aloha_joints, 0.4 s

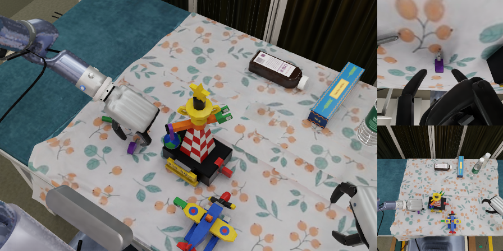R joints -4 -73 63 -80 4 -40 -110, 369 -318 170, -9 64 -77, 84 46 28, 47, tips -37 61 130, -37 127 137, -33 84 80, -50 84 71, -68 90 65. L joints -60 -90 15 -40 130 68 -32, 361 147 26, -50 -10 -86, 19 -98 0, 38, tips 46 61 130, 50 120 136, 39 83 79, 54 84 68, 70 91 59. Camera 9 -247 822, 48 32 -82, 55 -83 0
[-1.054, -1.576, 0.261, -0.704, 2.277, 1.192, -0.554, 0.39, 0.046, 0.061, 0.130, 0.050, 0.120, 0.136, 0.039, 0.083, 0.079, 0.054, 0.084, 0.068, 0.070, 0.091, 0.059, -0.065, -1.278, 1.100, -1.388, 0.067, -0.704, -1.923, 0.47, -0.037, 0.061, 0.130, -0.037, 0.127, 0.137, -0.033, 0.084, 0.080, -0.050, 0.084, 0.071, -0.068, 0.090, 0.065]

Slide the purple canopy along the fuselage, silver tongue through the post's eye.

[-1.042, -1.597, 0.260, -0.715, 2.276, 1.166, -0.523, 0.36, 0.047, 0.061, 0.130, 0.050, 0.120, 0.136, 0.039, 0.083, 0.080, 0.054, 0.084, 0.068, 0.070, 0.091, 0.059, -0.065, -1.278, 1.100, -1.388, 0.067, -0.704, -1.923, 0.54, -0.037, 0.061, 0.130, -0.037, 0.127, 0.137, -0.033, 0.084, 0.080, -0.050, 0.084, 0.071, -0.068, 0.090, 0.065]
